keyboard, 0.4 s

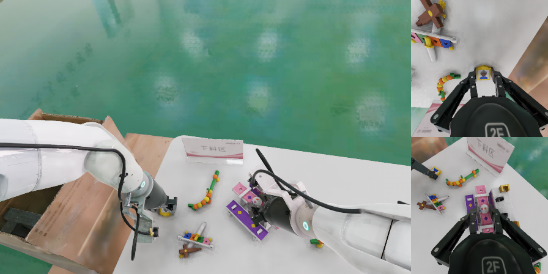R 65 634 289, -29 81 52, 85 -3 53, 34. L -205 706 310, 1 99 16, -100 0 6, 39. Camera 719, -9 76 64, 99 12 0

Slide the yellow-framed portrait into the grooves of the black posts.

R> f1 s1 L> x19
